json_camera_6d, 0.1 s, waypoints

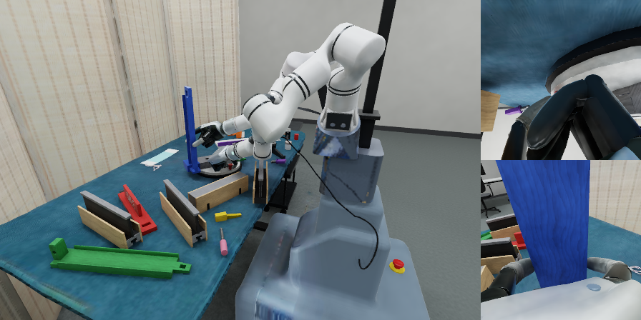R -192 -68 982, -78 49 -38, -54 -24 81, 60, tips -4 85 134, -14 135 153, -15 87 76, -34 79 72, -51 80 66. L -42 29 1061, 39 42 82, -84 -22 50, 18, tips 1 94 119, 21 115 148, 21 87 84, 37 78 73, 54 80 67. Camera 486, -1 -92 -40
{"right": {"position": [-0.192, -0.068, 0.982], "rotation": [-0.308, -0.836, -0.454, -0.541, -0.239, 0.807], "gripper": 0.060, "thumb": [-0.004, 0.085, 0.134], "index": [-0.014, 0.135, 0.153], "middle": [-0.015, 0.087, 0.076], "ring": [-0.034, 0.079, 0.072], "little": [-0.051, 0.080, 0.066]}, "left": {"position": [-0.042, 0.029, 1.061], "rotation": [-0.390, 0.883, -0.263, -0.836, -0.219, 0.504], "gripper": 0.018, "thumb": [0.001, 0.094, 0.119], "index": [0.021, 0.115, 0.148], "middle": [0.021, 0.087, 0.084], "ring": [0.037, 0.078, 0.073], "little": [0.054, 0.080, 0.067]}}

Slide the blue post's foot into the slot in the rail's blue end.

{"right": {"position": [-0.190, -0.066, 0.980], "rotation": [-0.311, -0.834, -0.456, -0.542, -0.239, 0.806], "gripper": 0.015, "thumb": [-0.004, 0.083, 0.135], "index": [-0.014, 0.135, 0.153], "middle": [-0.015, 0.087, 0.076], "ring": [-0.034, 0.079, 0.072], "little": [-0.051, 0.080, 0.066]}, "left": {"position": [-0.042, 0.029, 1.062], "rotation": [-0.394, 0.882, -0.259, -0.829, -0.220, 0.513], "gripper": 0.000, "thumb": [0.001, 0.094, 0.119], "index": [0.021, 0.115, 0.148], "middle": [0.021, 0.087, 0.084], "ring": [0.037, 0.078, 0.072], "little": [0.054, 0.080, 0.067]}}
